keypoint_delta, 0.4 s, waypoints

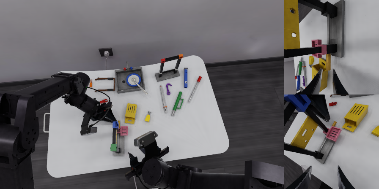R -24 668 49, -60 64 47, 79 39 48, 43. L -115 697 171, 68 66 -33, -70 71 -1, 17. Camera 743, 0 93 37, 100 0 0

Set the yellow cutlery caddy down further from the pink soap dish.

R500500500503502502496498498 L492464512447549533497502471
